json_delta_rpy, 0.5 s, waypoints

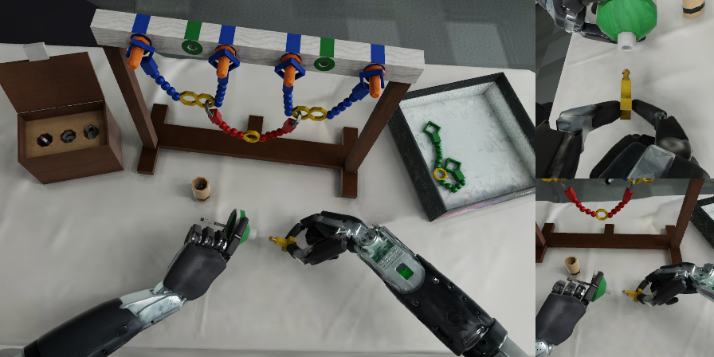R 345 -86 46, -19 83 -52, 91 -5 -41, 9, tips 9 22 126, 9 65 142, -2 35 87, -18 32 83, -36 29 82. L 366 11 73, 82 -54 -18, -4 -36 93, 68, tips -7 -7 124, -8 86 144, 4 33 85, 21 31 80, 37 31 78. Camera 154 1 757, 40 -7 -91, -1 -100 7

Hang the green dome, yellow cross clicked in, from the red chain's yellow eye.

{"right": {"position": {"x": -0.6, "y": 1.0, "z": -0.6}, "rotation": {"roll": -0.6, "pitch": -3.3, "yaw": -1.0}, "grip": 0.00, "thumb": {"thumb_x": 0.0, "thumb_y": -0.2, "thumb_z": 0.0}, "little": {"little_x": 0.0, "little_y": 0.0, "little_z": -0.1}}, "left": {"position": {"x": -0.8, "y": -1.6, "z": 1.2}, "rotation": {"roll": -0.3, "pitch": 0.2, "yaw": 0.1}, "grip": 0.47, "thumb": {"thumb_x": -0.1, "thumb_y": -0.8, "thumb_z": -0.2}, "index": {"index_x": 0.1, "index_y": -0.3, "index_z": 0.1}, "middle": {"middle_x": 0.0, "middle_y": 0.1, "middle_z": -0.2}, "little": {"little_x": 0.0, "little_y": 0.0, "little_z": -0.1}}}
